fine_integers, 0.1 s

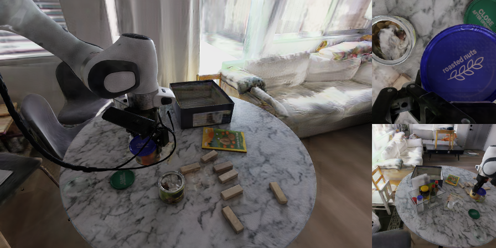R 545 -135 134, -3 1 -100, -13 99 1, 86. Camera 224 -507 569, 67 46 -58, 58 -82 1
54492,-13544,13397,1963,-31082,-157,8550

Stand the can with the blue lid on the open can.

54095,-18375,13869,2027,-31286,-39,4624
